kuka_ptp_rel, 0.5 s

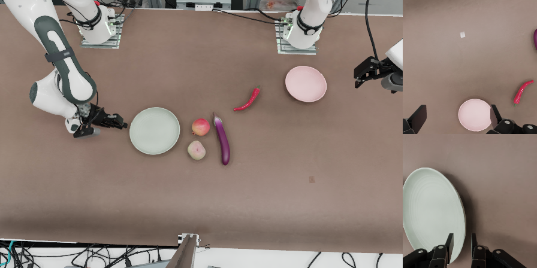R joints 12 22 1 -127 58 142 -37, 523 -318 70, 1 55 -83, -1 -83 -55, 28. L joints 0 -2 -5 -93 4 90 5, 544 490 473, 1 6 -100, -19 -98 -6, 89. Camera 879 29 1051, -32 0 -95, -2 100 0

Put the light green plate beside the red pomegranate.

R: PTP_REL {A1 0.06, A2 3.23, A3 1.48, A4 1.65, A5 1.62, A6 1.91, A7 -1.07}
R: GRIP(28.3)
